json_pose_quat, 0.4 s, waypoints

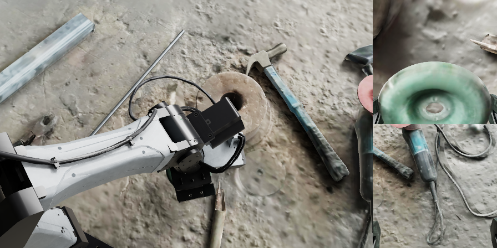R 275 -277 295, 46 1 -89, -3 -100 -2, 98. L 235 82 51, 12 -7 -99, -78 -62 -5, 91. Camera 54 6 804, 32 16 -93, 44 -90 0
{"right": {"position": [0.275, -0.277, 0.295], "rotation": [0.007, -0.972, 0.015, -0.235], "gripper": 0.098}, "left": {"position": [0.235, 0.082, 0.051], "rotation": [0.005, 0.897, -0.437, 0.069], "gripper": 0.091}}

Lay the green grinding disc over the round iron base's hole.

{"left": {"position": [0.254, 0.084, 0.089], "rotation": [0.003, 0.894, -0.442, 0.074], "gripper": 0.080}}
